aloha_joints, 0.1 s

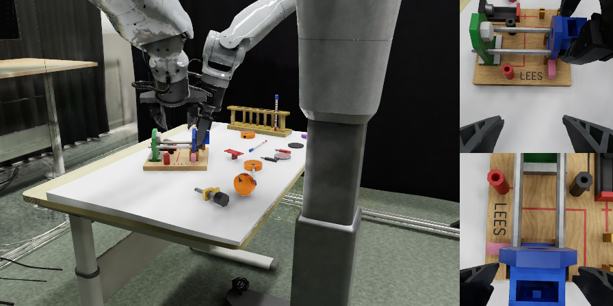R joints -20 -37 -21 -103 104 33 -31, 382 -175 75, 25 13 -96, 45 -89 -1, 67. L joints 15 -55 18 -106 -84 37 17, 371 -36 144, 22 -44 -87, -89 -46 1, 49. Camera -139 736 389, 41 -85 -32, -90 -43 0
[0.262, -0.957, 0.315, -1.847, -1.467, 0.651, 0.291, 0.62, -0.341, -0.644, -0.363, -1.794, 1.812, 0.570, -0.539, 0.85]

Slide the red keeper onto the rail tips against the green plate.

[0.262, -0.957, 0.315, -1.847, -1.467, 0.651, 0.291, 0.63, -0.309, -0.599, -0.354, -1.859, 1.838, 0.601, -0.569, 0.86]
